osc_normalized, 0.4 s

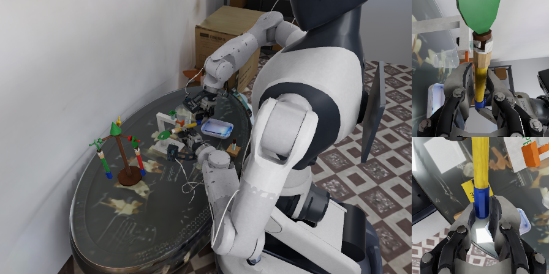R 372 -57 230, 15 32 -93, 90 -43 0, 17. L 409 41 242, 89 -45 0, -5 -10 99, 15. Camera -47 700 958, 34 -64 -69, -89 -47 0

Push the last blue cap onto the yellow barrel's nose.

[-0.023, -0.051, -0.010, 0.000, 0.000, 0.000, 1.00, 0.001, 0.000, -0.001, 0.000, 0.000, 0.000, 1.00]
